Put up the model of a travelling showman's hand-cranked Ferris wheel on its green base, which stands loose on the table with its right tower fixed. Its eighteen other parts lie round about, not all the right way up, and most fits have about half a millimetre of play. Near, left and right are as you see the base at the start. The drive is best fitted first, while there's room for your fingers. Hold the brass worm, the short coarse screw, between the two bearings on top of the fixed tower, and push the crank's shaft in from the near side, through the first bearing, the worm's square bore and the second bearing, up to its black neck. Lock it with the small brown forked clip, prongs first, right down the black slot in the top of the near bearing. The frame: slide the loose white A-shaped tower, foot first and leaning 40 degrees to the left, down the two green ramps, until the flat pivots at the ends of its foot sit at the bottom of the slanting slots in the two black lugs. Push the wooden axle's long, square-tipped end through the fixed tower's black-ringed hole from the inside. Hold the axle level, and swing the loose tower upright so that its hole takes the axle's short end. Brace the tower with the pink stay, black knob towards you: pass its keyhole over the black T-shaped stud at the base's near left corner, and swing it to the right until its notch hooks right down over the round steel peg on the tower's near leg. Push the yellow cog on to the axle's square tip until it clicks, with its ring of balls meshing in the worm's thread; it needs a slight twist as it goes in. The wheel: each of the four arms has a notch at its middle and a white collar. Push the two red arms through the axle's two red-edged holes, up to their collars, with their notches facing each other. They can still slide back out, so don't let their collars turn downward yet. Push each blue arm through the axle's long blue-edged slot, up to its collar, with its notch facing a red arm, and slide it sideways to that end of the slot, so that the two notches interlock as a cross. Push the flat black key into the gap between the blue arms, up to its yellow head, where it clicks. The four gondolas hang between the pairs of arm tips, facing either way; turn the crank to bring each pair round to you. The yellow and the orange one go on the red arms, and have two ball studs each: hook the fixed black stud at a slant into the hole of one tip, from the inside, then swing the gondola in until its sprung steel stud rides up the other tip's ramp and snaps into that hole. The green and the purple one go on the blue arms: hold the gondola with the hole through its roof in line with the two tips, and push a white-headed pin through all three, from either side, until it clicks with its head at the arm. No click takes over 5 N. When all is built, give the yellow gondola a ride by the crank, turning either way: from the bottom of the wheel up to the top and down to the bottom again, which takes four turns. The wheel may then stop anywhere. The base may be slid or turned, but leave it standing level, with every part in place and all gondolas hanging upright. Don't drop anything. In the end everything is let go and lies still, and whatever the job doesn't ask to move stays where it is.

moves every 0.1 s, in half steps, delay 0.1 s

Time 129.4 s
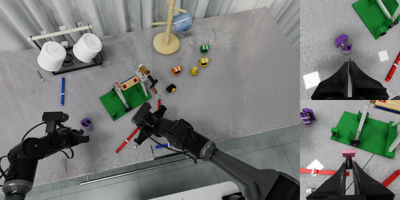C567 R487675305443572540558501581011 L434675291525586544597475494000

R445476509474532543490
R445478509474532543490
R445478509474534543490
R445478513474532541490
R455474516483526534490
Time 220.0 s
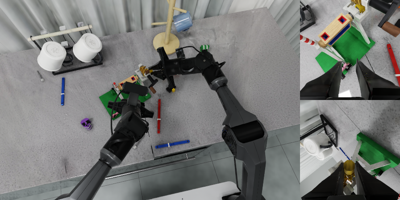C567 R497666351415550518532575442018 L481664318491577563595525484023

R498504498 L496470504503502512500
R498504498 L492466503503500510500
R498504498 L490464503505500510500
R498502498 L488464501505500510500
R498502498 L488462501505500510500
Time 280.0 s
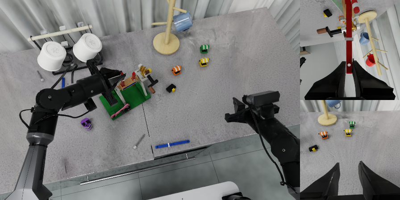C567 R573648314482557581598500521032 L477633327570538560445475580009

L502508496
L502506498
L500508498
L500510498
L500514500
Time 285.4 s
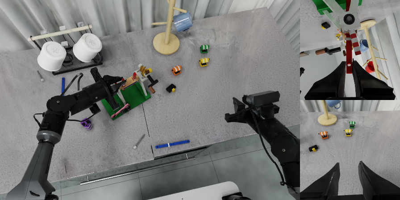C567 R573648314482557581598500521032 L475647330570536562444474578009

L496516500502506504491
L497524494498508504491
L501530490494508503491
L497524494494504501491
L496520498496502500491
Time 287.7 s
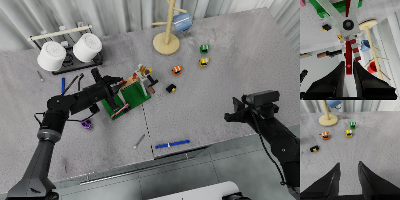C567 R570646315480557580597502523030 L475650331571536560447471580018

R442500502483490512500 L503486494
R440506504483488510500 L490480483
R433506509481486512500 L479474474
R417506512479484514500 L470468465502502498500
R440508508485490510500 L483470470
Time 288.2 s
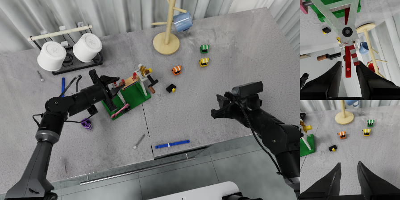C567 R556645316467562571594513532028 L472651330570537562445472579024

R440510508485490511500 L489470467504506502500
R433512511483486512500 L494468462505508508500
R419510512481484514500 L494466454505508510500
R438508506485488511500 L499472464505508508500
R436510504485488513500 L506480463503508514500
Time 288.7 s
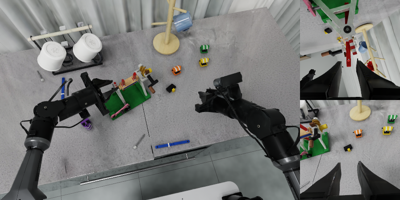C567 R541646319457566561589523539028 L467647325569538562446470579024

R430512507483486514500 L514486458502508522500
R415514510481484516500 L515488452503508528500
R438510504485488513500 L515488464502506522500
R438512502485488513500 L519494468504506522500
R430512503483486514500 L521500468503506526500
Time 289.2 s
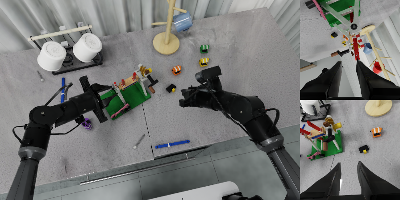C567 R528649322447567551584533543028 L468646318565547560454462580024

R416514504481484516500 L523502466503504532500
R438510498487486511500 L516498478504502524500
R437510496487486511500 L514504483506500524500
R430510499487484513500 L514510483507500527500
R420512500485482515500 L518512480507500531500
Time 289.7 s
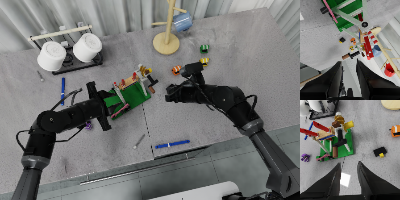C567 R515654325439568541578543545028 L472647311560557557465455582024

R439506492487486513500 L511506487506500525500
R466496485493490509500 L513514487509500529500
R486486481497492506500 L517520488509500535500
R492480481498494504500 L517522490511500535500
R494480480498494504500 L514518495511500529500
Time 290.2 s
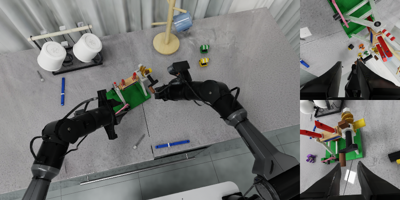C567 R506658327434567535574549546028 L476652305550568554478450583024

R494480480498494504500 L506512501512498525500
R494482480498494504500 L505508506514498521500
R496482482 L503504510514498519500
R497484488 L501502512514500519500
R499486492 L501500512514500519500
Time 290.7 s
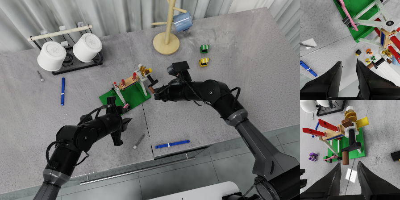C567 R506657326433567533573550547028 L479658302542574553485448584024

R500492496 L501500512516500517500
L501500514516500517500
L500492516515500513500
L498486518515500511500
L496484520517500506500
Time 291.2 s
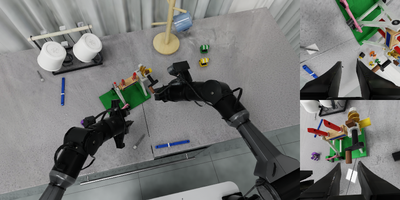C567 R505656325432566532572551548028 L480660300537577553489447584024

L496484520517500506500
L496484520517500506500
L496482518515502507500
L498484516513500505500
L497488510508500503500
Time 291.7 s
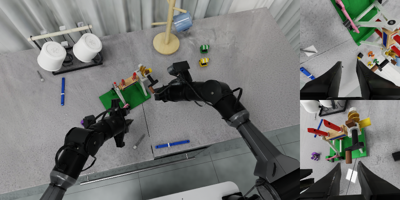C567 R505656325432566532572551548028 L480660302535575555490444582024

L499490508506500501500
L500492504
L500496502
L500496502
hold
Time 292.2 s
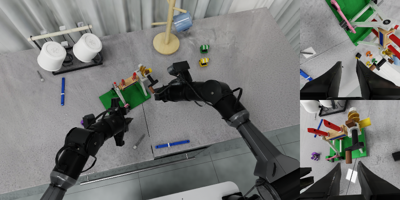C567 R505656325432566532572551548028 L480659303535574558491442581024

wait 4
R492508505
R485516508
R481520510
R481522514
R483522516
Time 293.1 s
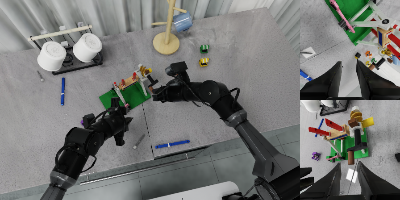C567 R503656325432566532571551548028 L480659303535574558491441580024

R485520515
R485520513
R487520513
R489516513
R493512511
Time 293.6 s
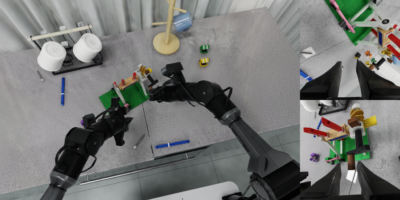C567 R501659326432566532571551548028 L480659303535574558491441580024

R497508510
R499508508
R499508508
R499508508
R499506506
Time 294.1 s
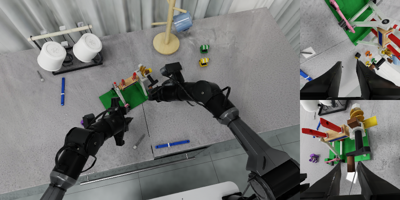C567 R500660327432566532571551548028 L480659303535574558491441580024

R500504504
hold
hold
hold
R500500500500500500472
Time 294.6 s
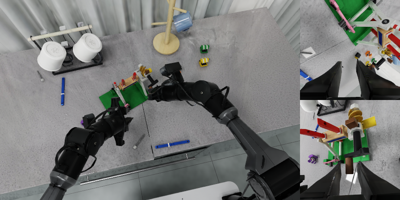C567 R500661327432566532572551548028 L480659303535574558491441580024

R500500500500500500472
R500500500500500500487
R500500500500500500489
R500500500500500500489
R500500500500500500489
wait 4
R504514500
R506528501498500498490
R515532509
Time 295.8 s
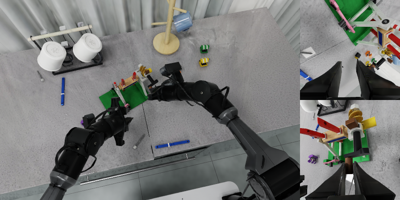C567 R500661327432565533572551548012 L480659303535574558491441580024

R521530514
R519524512
R521516514500502498490
R521510514
R521508514
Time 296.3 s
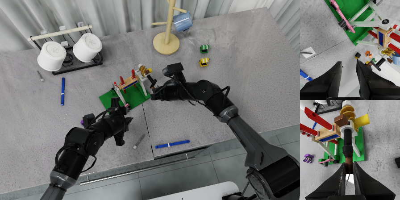C567 R503664329432566532572550549012 L480659303535574558491441580024

R524500516500504502490
R524494516
R519490512498502502490
R515488509
R511490505
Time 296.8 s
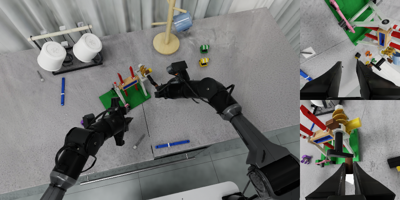C567 R506664331432566533572550548012 L480659303535574558491441580024

R508494503
R506496501
R504496502
R504496502
R504496502
R504496502
R504498500
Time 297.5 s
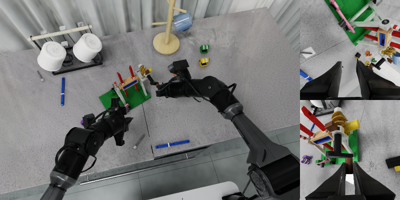C567 R507663332432566533572550548012 L480659303535574558491441580024

hold
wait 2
R500500500498498500516 L475502506501510514500
R500500500498498500516 L447502511505518526500
R517484488500500500512 L427506515503526536500
R534472475 L421514516502528538500
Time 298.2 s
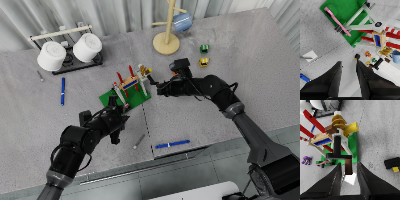C567 R508662333432565534572550548027 L475657304533574558500438579024

R553462467502502496500 L427520515499528536500
R567458465507504491500 L431524515499526534500
R555472471507504491500 L451524509497520526500
R560482472507508487500 L456522506496518522500
R566486474509510485500 L456522506496518522500
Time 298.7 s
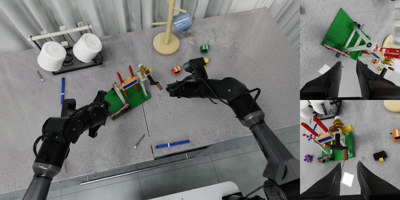C567 R518653328435565539575546547027 L461658308526579556527438574024

R578486472512514483500 L451524509499518526500
R556494480509510487500 L462522506498514520500
R559496484511512487500 L462522506496514520500
R567496485513514487500 L459522508496516522500
R581494484516518482500 L451524509496518524500
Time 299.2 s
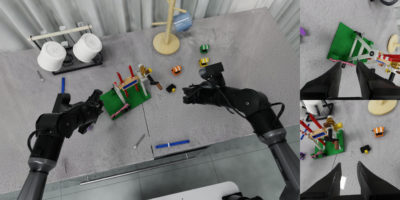C567 R531649322443567548582537545027 L454659311521581555543441569024

R560498494513514487500 L462522504496512518500
R562502496513516485500 L460522504498514520500
R572506495515518485500 L456524506498514522500
R586506492518522480500 L449524511499518526500
R592506493520522478500 L443524516499520528500
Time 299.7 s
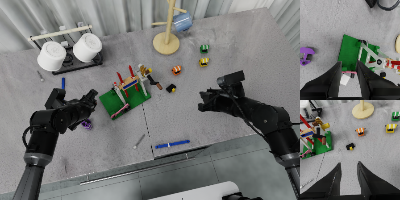C567 R545646318455566560589526539027 L445662313516582554557447563024

R594510497522522478500 L443524516501520528500
R592512499520522478500 L445524515501520528500
R593518503520520476500 L445524515501520528500
R595520505520520476500 L444524520503520530500
R593522507522520476500 L444524520503518528500
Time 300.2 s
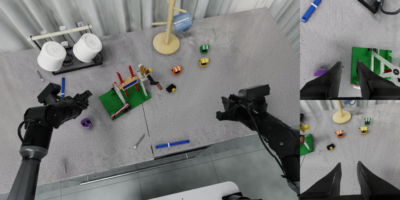C567 R563645313471561574595511527027 L435665316509584554573458553024

R563518512514514483500 L436526522505522532500
R534514517509508487500 L426530525505526536500
R518512518503504492500 L420532528506528540500
R512512517501502494500 L418536528504528542500
R512514517499502494500 L422534528504526540500
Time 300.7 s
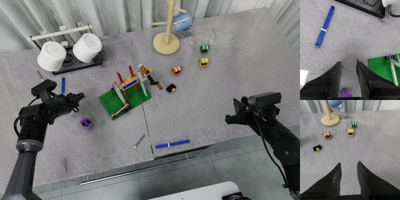C567 R571646312480557580597503522027 L422671321502583556588473538024

R512514517499502494500 L432530525505524536500
R510514515 L442522522505520532500
R507512511 L461510514504514522500
R505510506 L469510509504512516500
R502506502 L471508509504510516500
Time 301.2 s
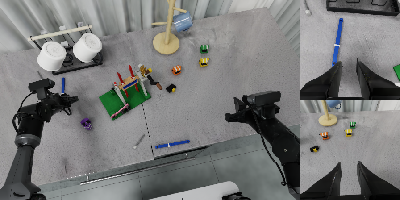C567 R573647314482557580598501521027 L411677325495581558596489524024

L471510509504510516500
L475510508503508512500
L476510506501506510500
L478508506501506510500
L480504506503506510500
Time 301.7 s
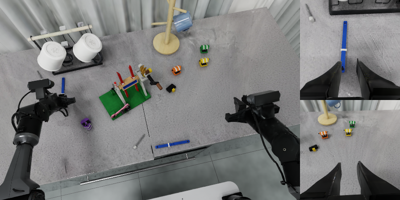C567 R573648314482557580598501521027 L407679327492580559598497518024

L481500508505506510500
L485496508505504508500
L490496503
L494496503
L494494503
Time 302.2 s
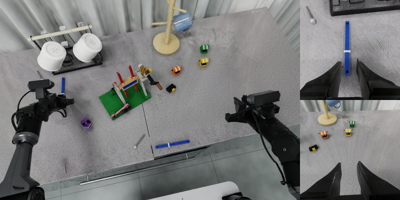C567 R573648314482557580598501521027 L404681328491580560599500515024

L494494501
L494494501
L496494500
L498496500
hold
hold
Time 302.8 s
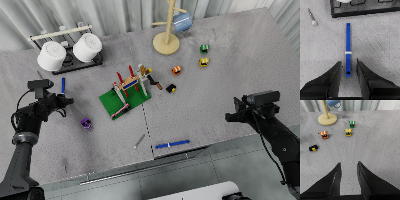C567 R573648314482557580598501521027 L404680328490579561599501515024

L496508504
L495520509
L497518508
L497526508
L497528508
L497526510
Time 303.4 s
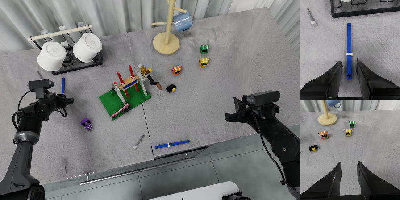C567 R573648314482557580598501521027 L403682329490578561599501515024

L497520508
L499518508
L499516508
L497516510
L497516512
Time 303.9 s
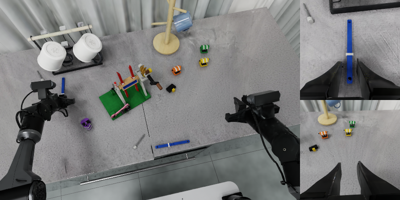C567 R573648314482557580598501521027 L403686331490579561599501515024

L499512510
L499504508
L501498506
L501496506
L501496506
L501496506
L500498504
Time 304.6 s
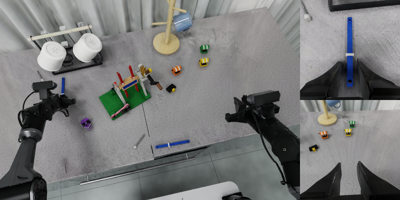C567 R573648314482557580598501521027 L402688331490579560599501515024

hold
hold
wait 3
L500498502500498500475
L500500500500498500475
L500500500500498500489
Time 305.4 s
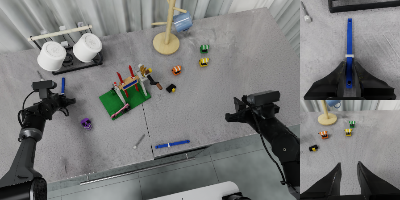C567 R573648314482557580598501521027 L402688332490579561599500515010

L498500498498500500491
L498500498498500500491
L500500498498500500491
hold
hold
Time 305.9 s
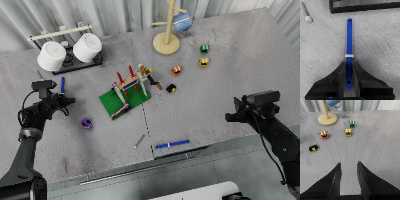C567 R573648314482557580598501521027 L402688332490579561599500516009

hold
hold
hold
L502474496
L505448493502498498491
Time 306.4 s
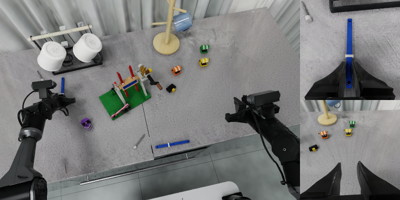C567 R573648314482557580598501521027 L402688332490579560599500516009

L524438478505494493491
L541432462511492487491
L546446457513492487491
L554460453512490483491
L560466454516488478491
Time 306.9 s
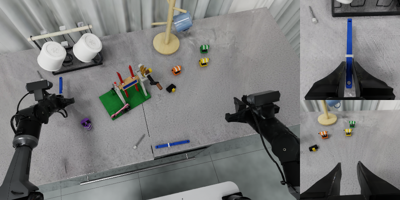C567 R573648314482557580598501521027 L407678325491578562598495520009

L566464453520486476491
L549472467516490482491
L549472469518490480491
L555472465520490478491
L564470458522488474491
